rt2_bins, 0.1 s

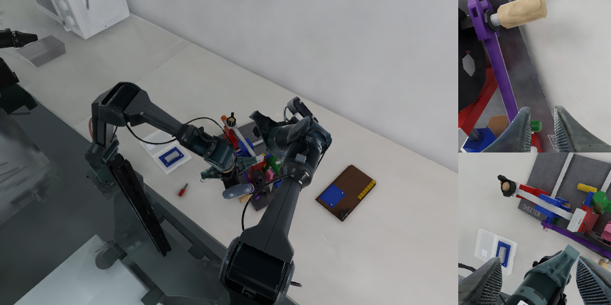R 268 -108 296, 27 57 -77, 11 -82 -57, 59. L 226 -32 100, 34 10 -93, -78 58 -23, 20. Camera -153 -356 907, 44 39 -81, 67 -75 0

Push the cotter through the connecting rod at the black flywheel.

0 128 128 128 128 128 128 102 127 130 127 129 129 126 204
